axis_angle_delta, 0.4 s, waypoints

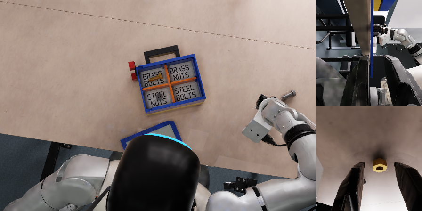R 302 -231 15, 30 -11 -95, 32 95 -1, 37. L 15 103 7, 79 -62 0, 0 0 100, 17. Camera 56 7 920, 17 6 -98, 30 -95 0

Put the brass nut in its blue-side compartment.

right position: 0.1 -0.1 0.0; rotation: -0.13 -0.92 -0.38 0.3; gripper: 3.6
left position: 0.0 0.0 0.0; rotation: 0.04 0.94 0.34 0.1; gripper: 1.6
